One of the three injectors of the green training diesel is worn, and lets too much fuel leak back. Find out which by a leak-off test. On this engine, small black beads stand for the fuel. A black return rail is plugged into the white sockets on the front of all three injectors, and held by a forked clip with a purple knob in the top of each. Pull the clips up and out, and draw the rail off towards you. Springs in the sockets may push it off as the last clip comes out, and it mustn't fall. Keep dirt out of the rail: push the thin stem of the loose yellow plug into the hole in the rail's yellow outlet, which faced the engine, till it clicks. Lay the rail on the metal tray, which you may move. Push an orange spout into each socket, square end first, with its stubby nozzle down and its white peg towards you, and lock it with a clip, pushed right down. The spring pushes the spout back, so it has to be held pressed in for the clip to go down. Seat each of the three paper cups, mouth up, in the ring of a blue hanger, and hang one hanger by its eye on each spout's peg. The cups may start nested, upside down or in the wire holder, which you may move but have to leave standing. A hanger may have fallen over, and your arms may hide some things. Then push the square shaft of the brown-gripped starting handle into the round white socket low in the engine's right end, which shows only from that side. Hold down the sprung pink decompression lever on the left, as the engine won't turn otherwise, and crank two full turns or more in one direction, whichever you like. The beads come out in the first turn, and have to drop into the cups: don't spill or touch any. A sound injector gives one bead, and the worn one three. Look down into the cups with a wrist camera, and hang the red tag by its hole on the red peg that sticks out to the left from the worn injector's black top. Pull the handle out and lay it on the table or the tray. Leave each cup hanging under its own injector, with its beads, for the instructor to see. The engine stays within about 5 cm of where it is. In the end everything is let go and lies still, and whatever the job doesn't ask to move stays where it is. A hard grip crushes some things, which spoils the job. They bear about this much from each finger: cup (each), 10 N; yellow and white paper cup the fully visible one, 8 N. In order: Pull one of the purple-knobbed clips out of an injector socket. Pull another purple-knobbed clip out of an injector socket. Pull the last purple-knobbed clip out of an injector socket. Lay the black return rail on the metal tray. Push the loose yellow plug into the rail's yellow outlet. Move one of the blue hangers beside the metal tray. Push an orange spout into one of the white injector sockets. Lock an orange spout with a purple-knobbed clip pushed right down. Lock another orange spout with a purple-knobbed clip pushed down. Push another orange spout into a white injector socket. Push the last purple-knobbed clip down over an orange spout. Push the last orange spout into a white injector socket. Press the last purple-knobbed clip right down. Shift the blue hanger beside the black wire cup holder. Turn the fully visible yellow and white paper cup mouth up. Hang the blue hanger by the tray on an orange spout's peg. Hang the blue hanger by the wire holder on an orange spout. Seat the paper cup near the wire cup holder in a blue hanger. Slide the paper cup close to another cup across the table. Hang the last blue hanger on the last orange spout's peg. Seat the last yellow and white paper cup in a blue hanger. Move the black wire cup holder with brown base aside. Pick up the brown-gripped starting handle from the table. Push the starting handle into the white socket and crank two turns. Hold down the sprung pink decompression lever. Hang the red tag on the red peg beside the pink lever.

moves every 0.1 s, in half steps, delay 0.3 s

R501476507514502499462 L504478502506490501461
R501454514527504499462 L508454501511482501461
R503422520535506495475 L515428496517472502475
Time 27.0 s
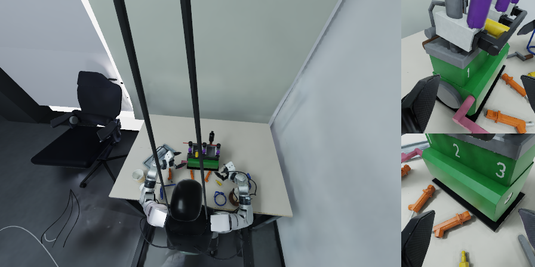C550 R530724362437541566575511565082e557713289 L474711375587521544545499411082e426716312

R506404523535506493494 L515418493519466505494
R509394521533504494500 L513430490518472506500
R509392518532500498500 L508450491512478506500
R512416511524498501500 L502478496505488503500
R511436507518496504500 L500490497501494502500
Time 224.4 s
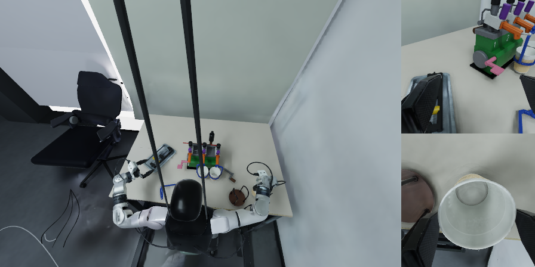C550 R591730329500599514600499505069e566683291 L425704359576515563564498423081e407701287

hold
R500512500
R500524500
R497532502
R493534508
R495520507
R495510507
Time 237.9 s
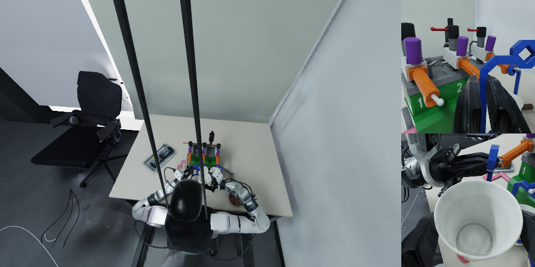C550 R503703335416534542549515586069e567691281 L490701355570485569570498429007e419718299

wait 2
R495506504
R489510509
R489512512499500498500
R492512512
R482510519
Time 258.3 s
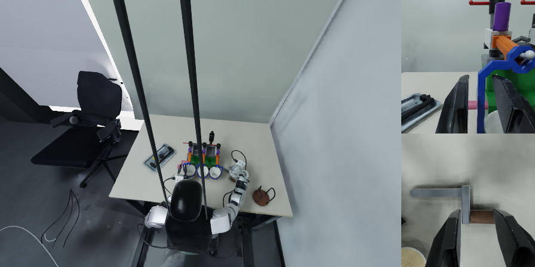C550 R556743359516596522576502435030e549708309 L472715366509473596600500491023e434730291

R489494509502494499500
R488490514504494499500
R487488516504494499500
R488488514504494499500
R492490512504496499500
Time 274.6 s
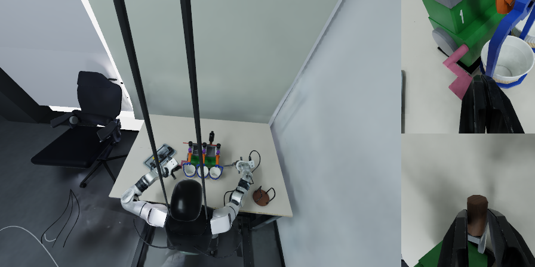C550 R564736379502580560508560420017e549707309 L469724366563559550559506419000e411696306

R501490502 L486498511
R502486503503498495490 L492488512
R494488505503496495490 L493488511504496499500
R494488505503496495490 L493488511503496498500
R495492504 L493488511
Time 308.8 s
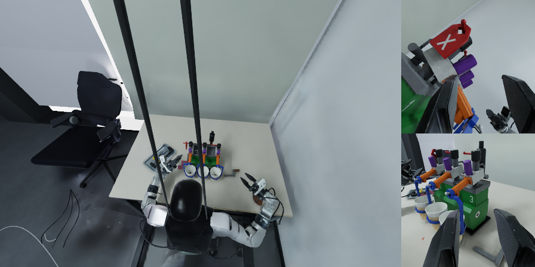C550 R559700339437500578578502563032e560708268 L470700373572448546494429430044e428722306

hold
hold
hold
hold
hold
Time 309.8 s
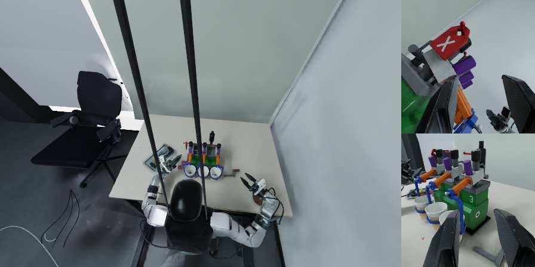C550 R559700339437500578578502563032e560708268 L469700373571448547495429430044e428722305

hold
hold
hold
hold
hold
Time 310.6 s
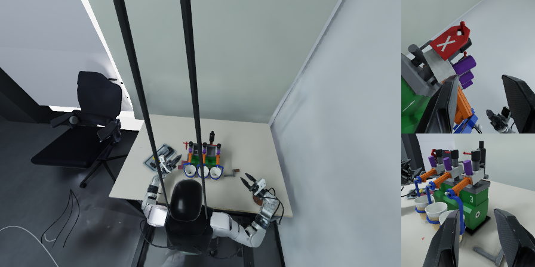C550 R559700339437500578578502563032e560708268 L469700373571448547495429430044e428722305

done
